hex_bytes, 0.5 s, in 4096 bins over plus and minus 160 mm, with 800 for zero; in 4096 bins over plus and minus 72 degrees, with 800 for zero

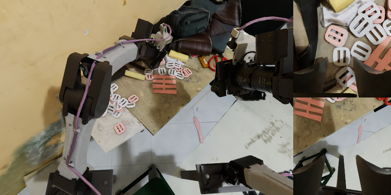R 262 420 258, -14 78 62, 97 -1 23, 61. L 58 580 484, 57 70 43, 59 2 -81, 50. Camera 619, 3 89 45, 100 -3 0

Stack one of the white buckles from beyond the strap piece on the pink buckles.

8008008008008008004BE7878098527F07E57F46CC
